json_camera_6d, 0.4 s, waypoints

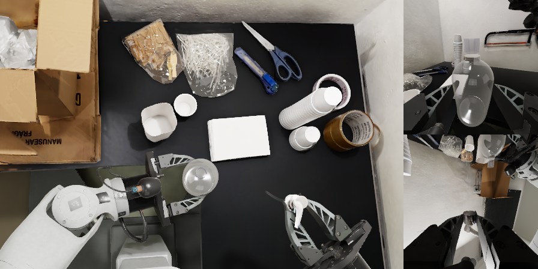R 143 107 616, -59 -80 8, -80 57 -18, 26. L 0 88 821, 92 -20 34, 27 94 -19, 68. Camera 921, 14 -16 -98
{"right": {"position": [0.143, 0.107, 0.616], "rotation": [-0.102, 0.174, 0.979, -0.801, 0.570, -0.184], "gripper": 0.026}, "left": {"position": [0.000, 0.088, 0.821], "rotation": [0.284, -0.263, -0.922, 0.270, 0.945, -0.187], "gripper": 0.068}}

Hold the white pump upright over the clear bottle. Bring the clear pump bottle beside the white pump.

{"right": {"position": [0.143, 0.107, 0.616], "rotation": [-0.101, 0.174, 0.979, -0.801, 0.570, -0.184], "gripper": 0.000}, "left": {"position": [0.077, 0.117, 0.839], "rotation": [0.360, -0.177, -0.916, 0.029, 0.983, -0.179], "gripper": 0.029}}
